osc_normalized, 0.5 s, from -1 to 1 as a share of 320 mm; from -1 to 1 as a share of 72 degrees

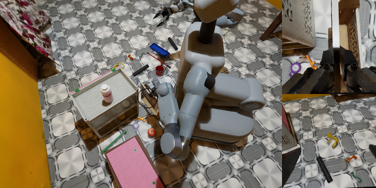R 302 -449 534, 77 31 -57, 39 -92 2, 101. L 249 90 292, 32 -34 -88, -74 -68 -1, 9. Camera 208 707 1366, 9 -49 -87, -98 -18 0

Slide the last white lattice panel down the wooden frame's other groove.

[0.000, 0.000, 0.000, 0.000, 0.000, 0.000, -1.00, -0.024, -0.021, -0.003, -0.001, 0.002, 0.014, 1.00]
